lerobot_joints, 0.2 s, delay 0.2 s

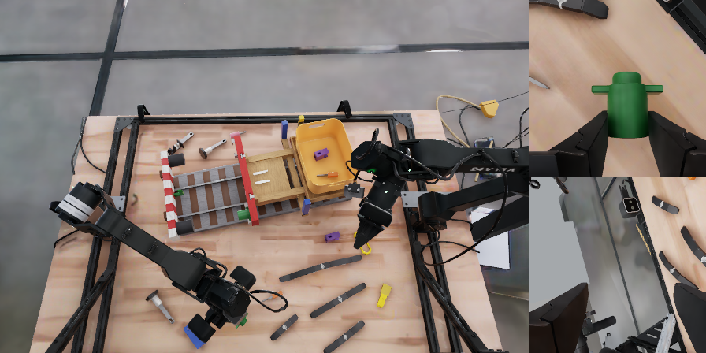R joints -5 61 55 -48 -51 46, -115 -208 255, -74 44 -50, 42 -27 -87, 57. L joints -31 114 76 -29 7 8, -246 80 58, -30 -30 -90, -77 64 4, 25. Camera -315 -10 1017, 43 1 -90, -1 -100 -1
{"right_j1.pos": -5.1, "right_j2.pos": 60.6, "right_j3.pos": 55.5, "right_j4.pos": -48.3, "right_j5.pos": -51.2, "right_j6.pos": 45.6, "right_grip.pos": 72, "left_j1.pos": -30.9, "left_j2.pos": 113.6, "left_j3.pos": 76.4, "left_j4.pos": -29.3, "left_j5.pos": 6.8, "left_j6.pos": 7.6, "left_grip.pos": 32}

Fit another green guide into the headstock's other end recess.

{"right_j1.pos": -5.1, "right_j2.pos": 60.6, "right_j3.pos": 55.5, "right_j4.pos": -48.3, "right_j5.pos": -51.2, "right_j6.pos": 45.6, "right_grip.pos": 73, "left_j1.pos": -9.0, "left_j2.pos": 110.0, "left_j3.pos": 78.8, "left_j4.pos": -50.3, "left_j5.pos": 19.5, "left_j6.pos": 19.0, "left_grip.pos": 0}
